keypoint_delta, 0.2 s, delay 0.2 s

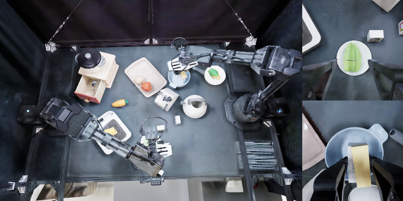R 147 891 482, -3 99 17, 97 -2 23, 33. L -5 881 112, -9 86 50, 99 2 15, 53. Camera 974, 0 94 34, 100 0 0

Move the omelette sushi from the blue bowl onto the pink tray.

R500495499528498509464500495 L500500500505500500496500499
